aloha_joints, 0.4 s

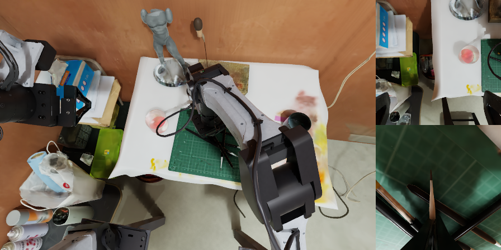R joints 31 132 107 -74 0 -2, 349 -18 21, -13 -8 -99, 55 -83 0, 4. L joints 14 77 98 -83 6 12, 279 280 301, 48 0 -88, 0 -100 0, 98. Camera 133 -20 638, 35 12 -93, 15 -99 -8
[0.240, 1.350, 1.705, -1.442, 0.110, 0.216, 1.00, 0.544, 2.305, 1.871, -1.287, 0.002, -0.040, 0.04]

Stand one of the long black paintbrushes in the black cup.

[0.240, 1.350, 1.705, -1.442, 0.110, 0.216, 1.00, 0.527, 2.262, 1.925, -1.361, -0.011, -0.070, 0.00]
